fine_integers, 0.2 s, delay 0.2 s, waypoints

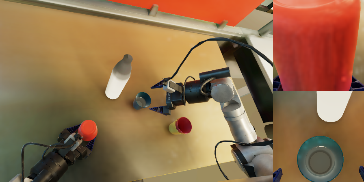R 375 -108 128, 17 64 -75, 97 -26 0, 103. L 266 165 26, 66 -65 -36, -71 -71 -2, 72. Camera 158 198 716, 37 -35 -86, -13 -94 32
37476,-10848,12789,-20558,-15772,-7826,10280,26631,16470,2573,21158,-8922,14567,7227

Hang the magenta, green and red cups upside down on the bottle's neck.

37414,-10805,12795,-20628,-15679,-7812,10340,26631,16470,6573,21175,-8901,14551,3213
